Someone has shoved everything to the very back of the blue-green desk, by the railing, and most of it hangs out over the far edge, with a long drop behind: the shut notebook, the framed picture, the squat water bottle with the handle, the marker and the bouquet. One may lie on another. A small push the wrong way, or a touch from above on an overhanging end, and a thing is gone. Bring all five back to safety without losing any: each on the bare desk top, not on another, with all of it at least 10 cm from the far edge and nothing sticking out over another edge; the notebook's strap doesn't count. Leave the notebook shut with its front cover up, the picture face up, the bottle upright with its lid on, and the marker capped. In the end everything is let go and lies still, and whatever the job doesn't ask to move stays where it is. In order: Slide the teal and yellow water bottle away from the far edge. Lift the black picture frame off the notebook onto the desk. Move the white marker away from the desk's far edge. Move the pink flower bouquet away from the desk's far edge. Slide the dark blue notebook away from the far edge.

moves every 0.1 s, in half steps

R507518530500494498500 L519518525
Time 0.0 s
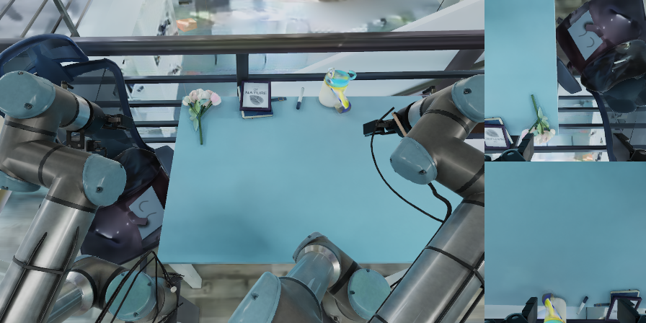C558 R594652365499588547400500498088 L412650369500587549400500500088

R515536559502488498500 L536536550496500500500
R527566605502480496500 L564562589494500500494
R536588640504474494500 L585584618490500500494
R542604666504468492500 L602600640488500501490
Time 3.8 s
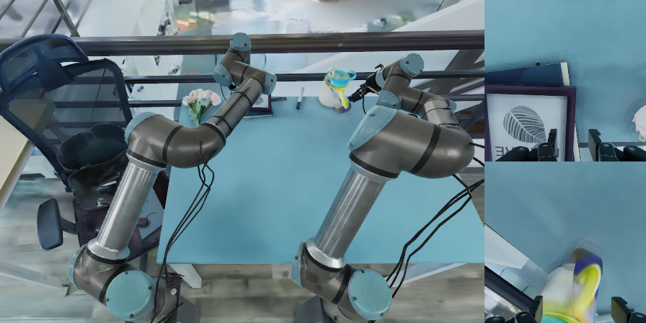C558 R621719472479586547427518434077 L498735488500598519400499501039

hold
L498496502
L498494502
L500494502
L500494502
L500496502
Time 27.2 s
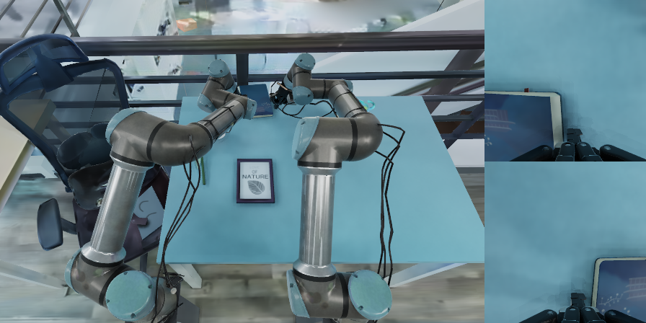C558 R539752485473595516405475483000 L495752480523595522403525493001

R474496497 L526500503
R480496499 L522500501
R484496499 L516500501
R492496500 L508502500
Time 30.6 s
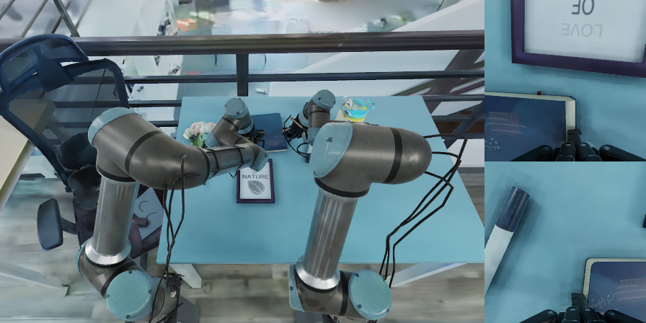C558 R549751433473595516404476483000 L511752429522595522403524493000

R498498498 L504496496
L504496496
R512494499 L490488494
R528488501 L474482493
R532462503 L468452491
R536438502 L464424494
R536412492 L463400484500500502514
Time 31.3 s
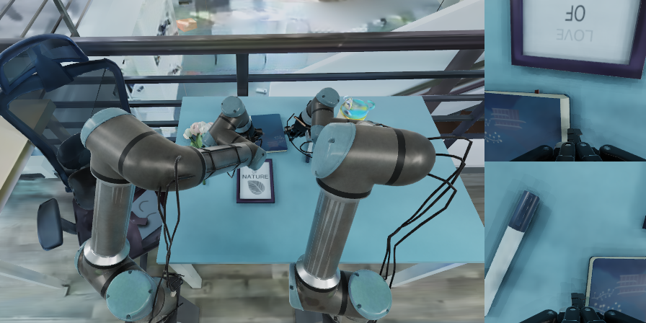C558 R552747433473595516405475483000 L509747428522595522403524493000

R537394482 L463384474502500502500
R543392466508504496515 L458380458510500508520
R548394454514508491515 L452378446517500513520
R561388431521514487531 L443364425525502519533
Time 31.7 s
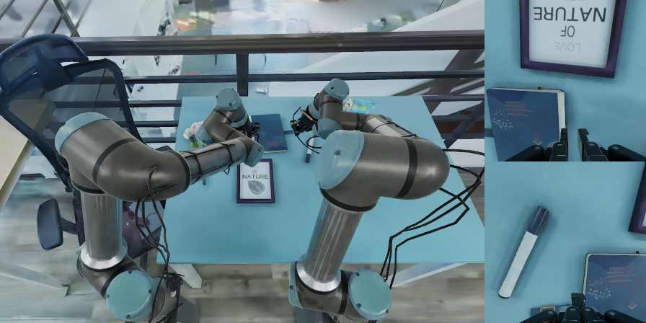C558 R556735430474595519404477484006 L504734424520595525403522494016

R572380413525516483531 L434350407529502523526
R583368398529518483535 L423336393533504525540
R591358388531520481533 L419326386535504526540
R597354381533520480536 L417324384535504526540
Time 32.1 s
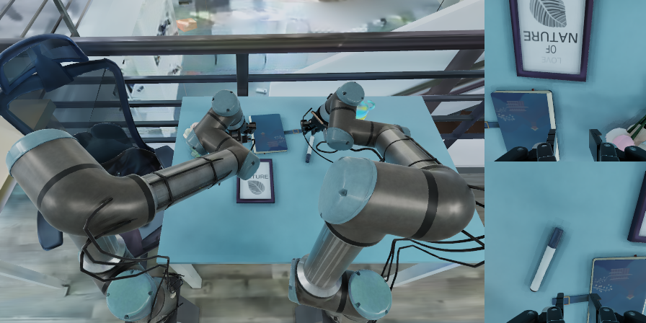C558 R564721420481594529402484488031 L497717413512593535401514497041

R599352377533520480533 L417326384535502526537
R595354380531520481534 L425348397531502523540
R593360382531518481531 L434368411527502519529
R581378396527516483525 L451408438519502513524
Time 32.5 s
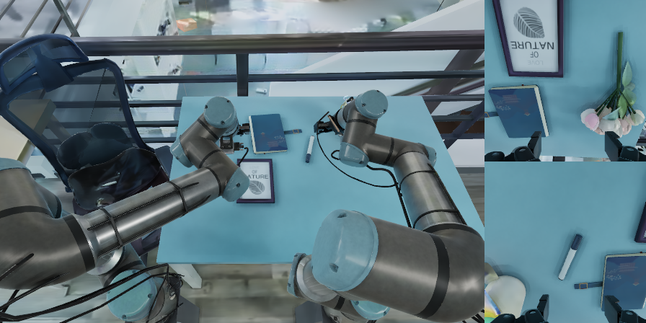C558 R577701405493589545400495495071 L488696399502587549400502500078

R570396409523514487523 L468442459512502507515
R549428436516510491510 L481468477506500504505
R532456459510506494508 L489484488
R517476475506504496500 L494492494
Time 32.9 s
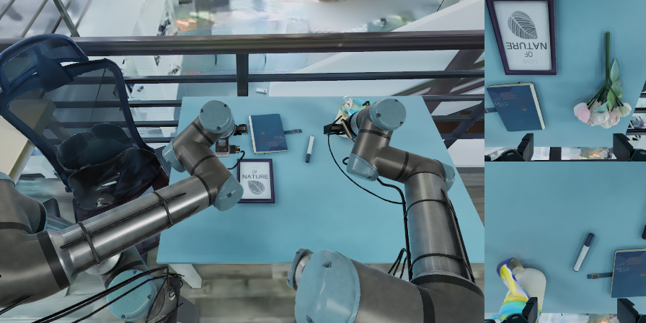C558 R584691396499586552400499499088 L485690396500585552400500500088

R509490488 L496496496
R506496492 L496498498
R504500496
hold
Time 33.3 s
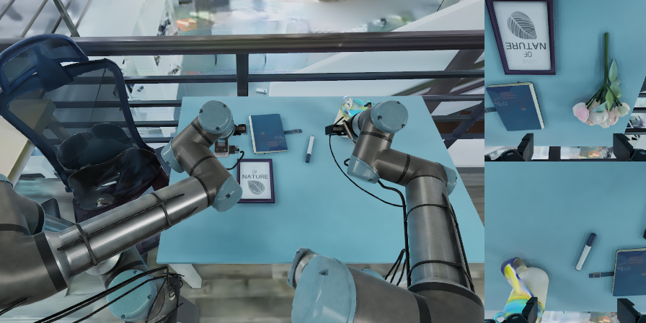C558 R584690395500585553400500500088 L484690395500585552400500500088

hold
hold
hold
hold
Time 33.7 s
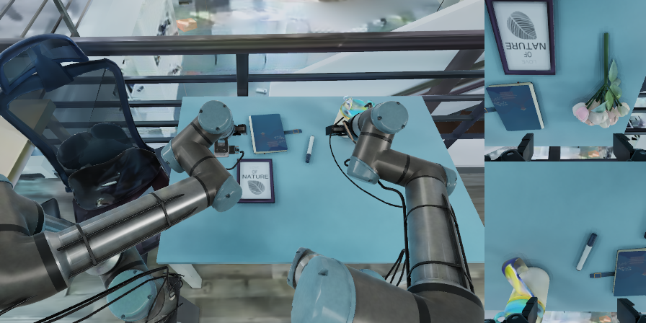C558 R585690395501585553400501500088 L484690395500585552400500500088

hold
hold
hold
hold
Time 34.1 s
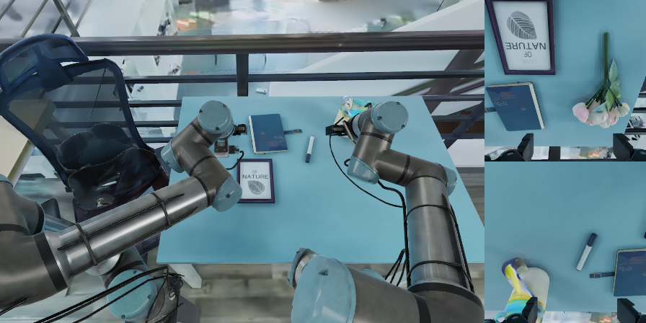C558 R585690395501585553400500500088 L484690395500585552400500500088

hold
hold
hold
hold
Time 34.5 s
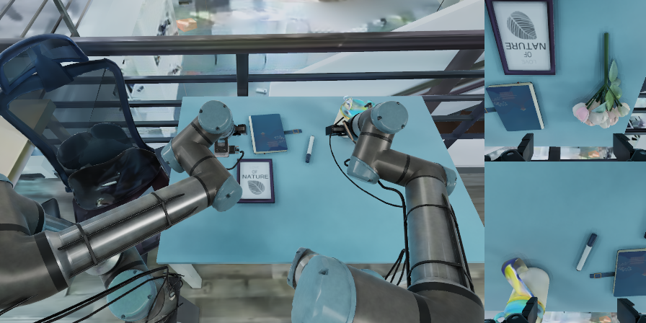C558 R585690395501585552400500500088 L484690395500585552400500500088

done
